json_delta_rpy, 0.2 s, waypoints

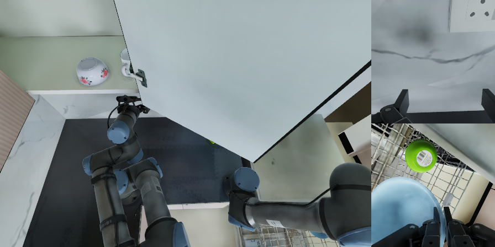R -178 -768 -33, 19 -42 -89, 46 -76 46, 7. L 374 221 317, 86 -2 -52, -3 -100 0, 87. Camera -196 -12 1069, 50 -1 -86, -3 -100 0

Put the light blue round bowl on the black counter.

{"right": {"position": {"x": 24.7, "y": 43.5, "z": 59.3}, "rotation": {"roll": 8.2, "pitch": 10.3, "yaw": 0.8}, "grip": 0.00}}
